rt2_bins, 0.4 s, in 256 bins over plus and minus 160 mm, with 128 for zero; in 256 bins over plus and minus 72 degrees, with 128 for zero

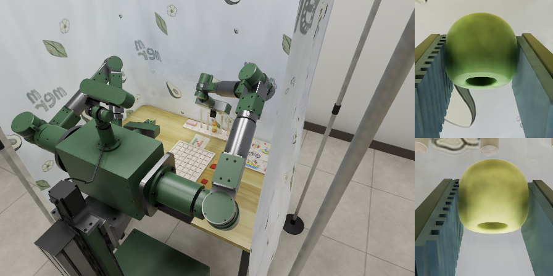R 636 -75 184, 70 -1 -71, 1 100 0, 26. L 453 229 124, 91 25 -34, -26 97 1, 26. Camera -395 -529 997, 66 34 -67, 46 -89 0

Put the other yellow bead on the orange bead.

0 125 148 118 128 128 134 211 128 128 128 128 128 128 213
